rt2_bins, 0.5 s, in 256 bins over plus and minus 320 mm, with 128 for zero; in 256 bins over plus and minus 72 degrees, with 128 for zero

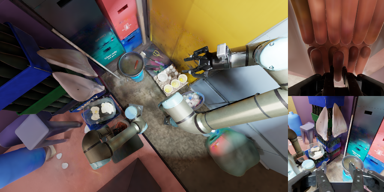R 301 -113 913, -4 82 -57, 100 4 -1, 55. L -249 380 53, 51 -13 -85, 25 97 0, 21. Camera 71 10 1439, 10 10 -99, 16 -98 -8

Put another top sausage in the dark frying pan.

0 128 128 128 128 128 128 95 121 130 154 128 128 128 196
